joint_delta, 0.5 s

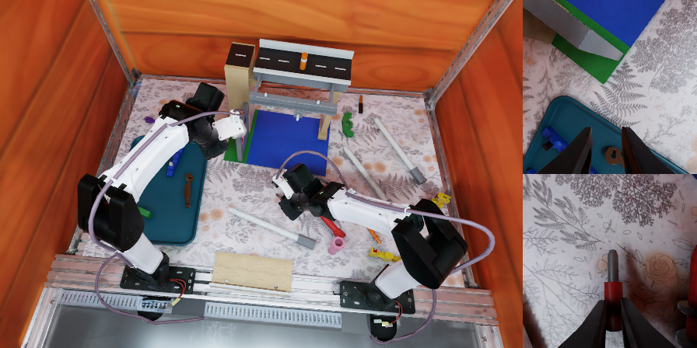R joints 48 92 48 -18 0 -1, 252 -42 42, 32 34 -88, 73 -68 0, 12. L joints -21 92 83 -58 2 39, 352 168 175, 34 -17 -93, -84 -50 -21, 23. Camera -135 19 940, 47 2 -88, 8 -100 2

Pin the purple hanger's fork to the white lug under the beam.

R500453551415497501488 L709601514593582470498
